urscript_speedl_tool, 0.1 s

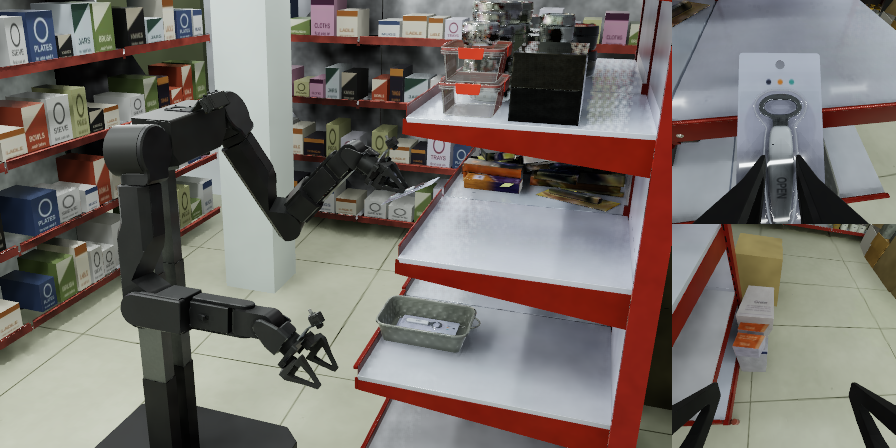R -25 840 1336, 75 54 -38, -36 -15 -92, 99. L 181 562 1826, 79 49 -38, -43 0 -90, 23. Base. Camera 625, 0 34 94, 100 0 0

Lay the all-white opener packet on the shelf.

speedl(in_tool([0.000, 0.000, 0.000, 0.00, 0.00, 0.00]), a=5) # right
rq_move(2) # right
speedl(in_tool([0.231, -0.123, 0.137, 0.22, -0.50, 0.01]), a=5) # left
rq_move(232) # left
set_base([0.000, 0.000, 0.00])
